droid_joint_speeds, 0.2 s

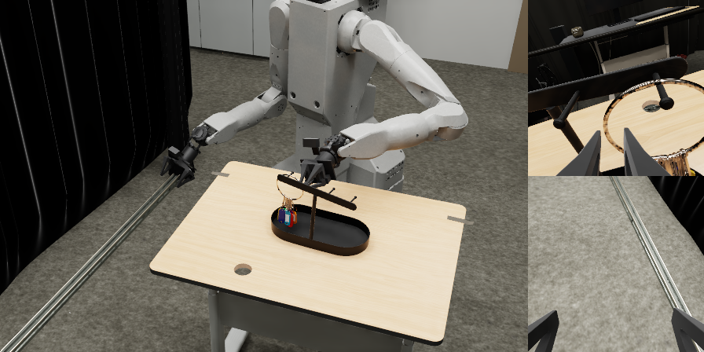R joints 5 -8 0 98 0 -40 1, 607 -280 -215, 79 -6 -61, 3 -99 14, 89. L joints 30 67 -33 -99 59 13 -32, 733 483 163, 97 21 -7, 19 -95 -26, 18. Torso joints -625. Base. Camera 1947 1434 1197, -62 -56 -55, -67 74 0

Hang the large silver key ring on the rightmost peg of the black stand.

[0.00, 0.00, 0.00, 0.00, 0.00, 0.00, 0.00, 0.01, -0.22, 0.25, 0.10, -0.35, 0.20, -0.04, -0.20, 0.80, 0.000, 0.000, 0.000, 0.00]
